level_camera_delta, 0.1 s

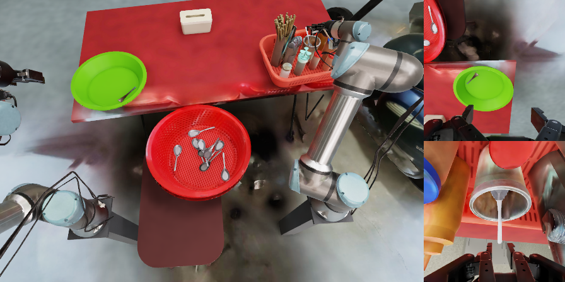R 490 889 1099, -37 53 76, -90 0 -43, 27. L -616 639 551, -3 86 51, -100 0 -8, 88. Camera 1072, -2 89 45, 100 2 0

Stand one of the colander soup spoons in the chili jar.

R502497496500500500501
